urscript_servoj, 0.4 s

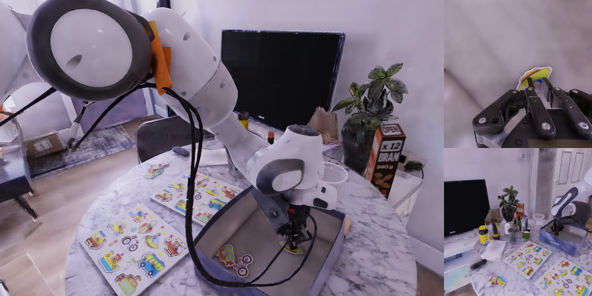R joints -12 51 -9 -94 11 145 7, 624 -234 21, -2 0 -100, 57 82 -1, 20. Camera 147 -421 599, 66 58 -48, 64 -77 -6
servoj([-0.2163, 0.8976, -0.1526, -1.6375, 0.1931, 2.5291, 0.1271])
rq_move(198)

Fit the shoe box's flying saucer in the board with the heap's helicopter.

servoj([-0.2188, 0.8627, -0.1526, -1.6459, 0.1900, 2.4971, 0.1186])
rq_move(255)
